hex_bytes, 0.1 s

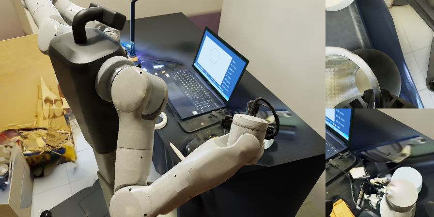R 266 600 569, 32 59 75, 93 -2 -38, 82. L -143 764 989, 30 94 -15, -95 30 -5, 4. Camera 853, 0 68 74, 100 0 0

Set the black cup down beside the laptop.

8008008008008008000007EC8017697DB8037FAFFF
